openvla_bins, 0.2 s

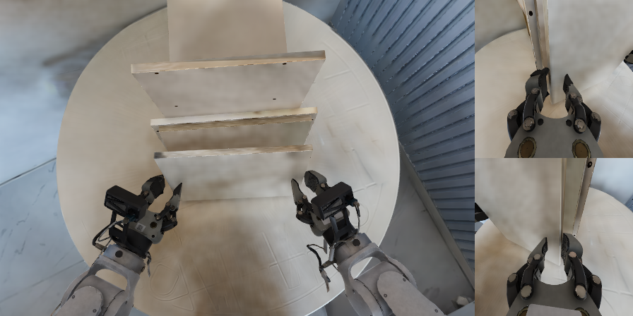R 126 43 755, -50 -76 42, 87 -45 22, 27. L -132 55 750, 43 -80 42, 90 37 -20, 27. Camera 896, -1 -14 -99

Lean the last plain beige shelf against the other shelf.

129 123 129 133 127 128 45 130 122 130 133 128 128 46
